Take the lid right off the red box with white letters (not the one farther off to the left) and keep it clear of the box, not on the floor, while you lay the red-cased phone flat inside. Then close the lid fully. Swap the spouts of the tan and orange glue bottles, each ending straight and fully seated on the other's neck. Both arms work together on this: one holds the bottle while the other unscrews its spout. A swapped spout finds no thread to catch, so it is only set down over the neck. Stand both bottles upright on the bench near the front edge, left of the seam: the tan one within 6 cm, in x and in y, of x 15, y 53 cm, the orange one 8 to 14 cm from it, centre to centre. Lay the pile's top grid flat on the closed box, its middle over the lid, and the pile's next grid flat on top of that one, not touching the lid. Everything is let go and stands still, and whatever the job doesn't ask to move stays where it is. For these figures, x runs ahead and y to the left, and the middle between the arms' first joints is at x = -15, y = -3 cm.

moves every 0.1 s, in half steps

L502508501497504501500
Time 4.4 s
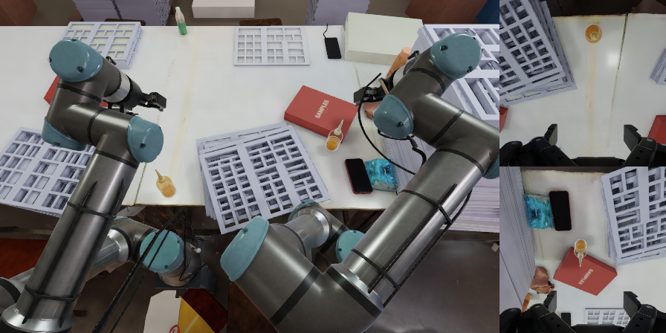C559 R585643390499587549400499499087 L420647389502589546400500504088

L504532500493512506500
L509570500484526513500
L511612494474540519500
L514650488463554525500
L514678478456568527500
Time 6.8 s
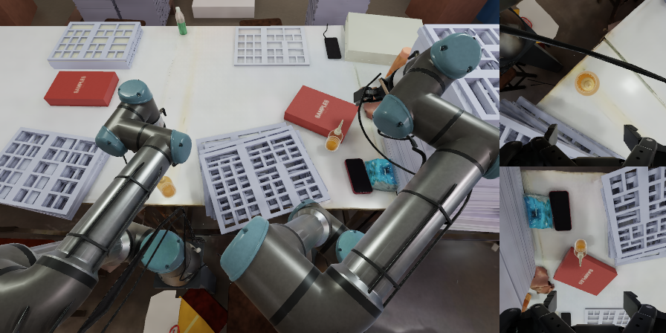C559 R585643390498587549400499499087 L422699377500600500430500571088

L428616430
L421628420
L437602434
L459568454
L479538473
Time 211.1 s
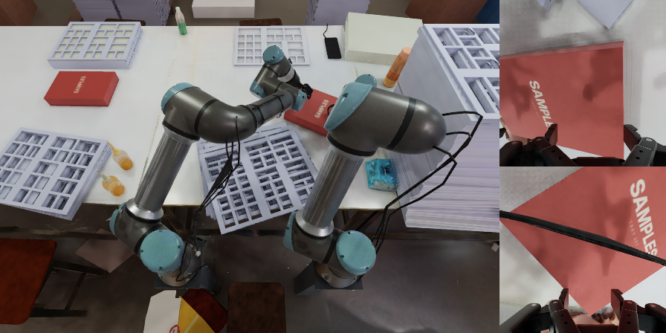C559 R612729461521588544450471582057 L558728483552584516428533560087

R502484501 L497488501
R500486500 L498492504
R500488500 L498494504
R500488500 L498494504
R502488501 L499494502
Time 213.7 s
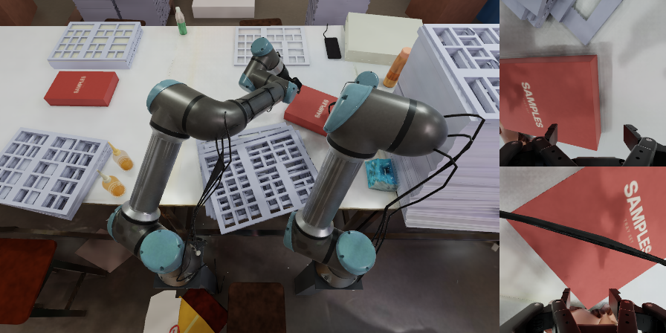C559 R612726461521588544450471582055 L539720485548586517423532555087

L286428501491480511500
L224414472487474514500
L287434473491480511500
L179406431485470515500
L243424439486476512500
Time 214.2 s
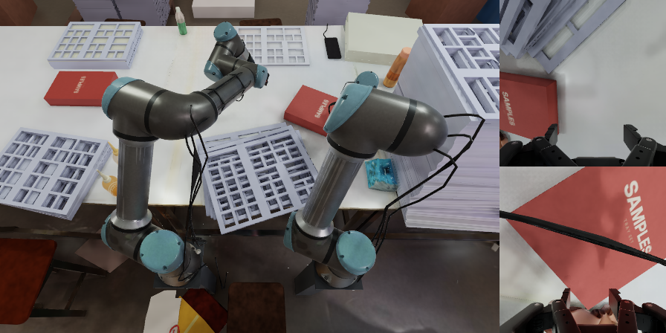C559 R612726461521588544450471582055 L500708482539590517414529543087

L303444447490480509500
L233430397484474513500
L291446414487478510500
L200428346481468514500
L264444370484476511500
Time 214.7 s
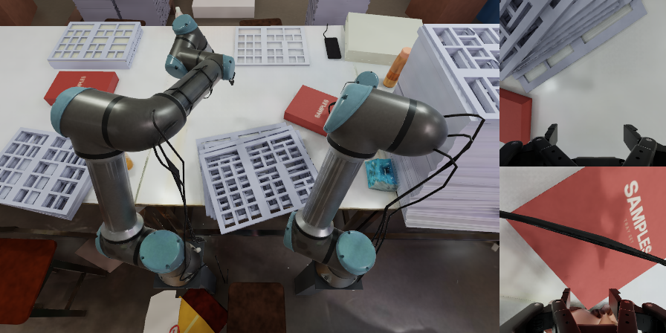C559 R612726461521588544450471582055 L464698469532594515408527529087

L323460395488482508500
L284456344483476508500
L336468375486480507500
L288462310481474509500
L337472347484478506500
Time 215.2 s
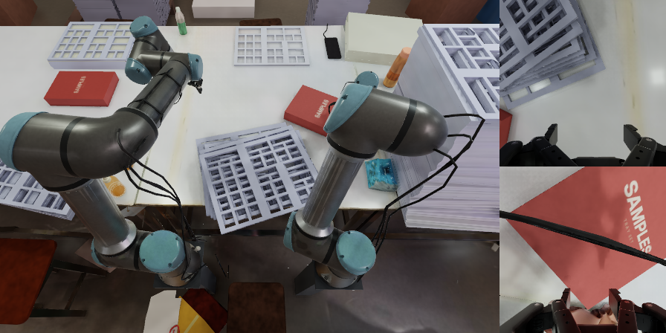C559 R612726461521588544450471582055 L434692448526596511404525516087

L323474310482476507500
L337478303482476505500
L376484344487482505500
L404490369489484504500
L441494416493490501500
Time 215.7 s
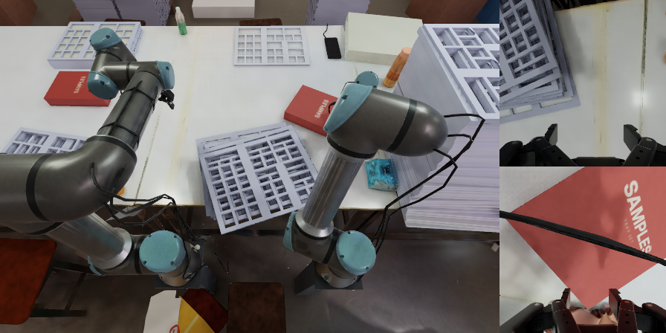C559 R612726461521588544450471582055 L412689424523597506403523504087

L466498448496494500500
L481498472
L491498485
L495498491
L498498495
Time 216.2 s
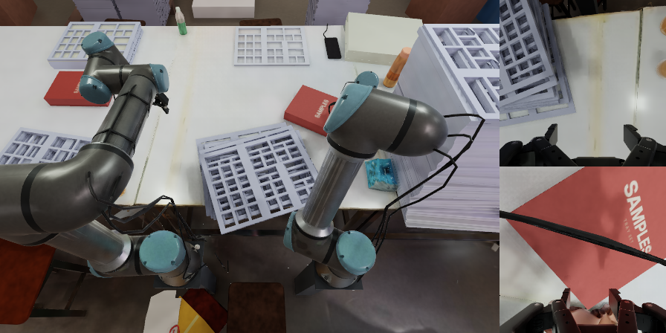C559 R612726461521588544450471582055 L409689419523597505403523502087

hold
hold
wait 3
R477500499498494499500
R415496489492480499500
R324490469483458499500
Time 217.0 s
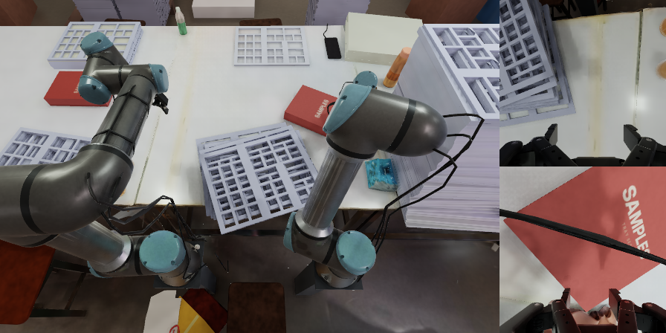C559 R608726461519588543448472581055 L409688418523597505403523502087

R219486433473432497500
R253486437475440498500
R189484392467420495500
R265488409476438496500
R208486354467418495500
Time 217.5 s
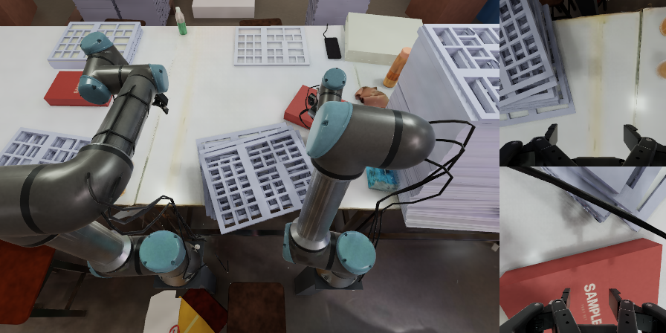C559 R569723450507593535423483562055 L409688418523597505403523502087

R278488378476436496500
R227486314468416493500
R294490348476434494500
R259488282471414492500
R320490326477434492500
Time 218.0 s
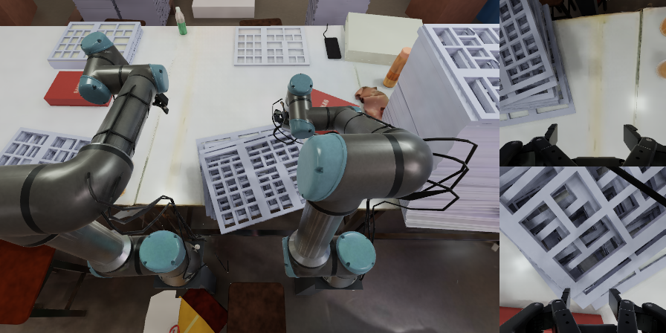C559 R533722426499597522405492530055 L409688419523597505403523502087

R300490267472416490500
R355492317477436492500
R350492272474424491500
R395494324481442494500
R396494296477434492500
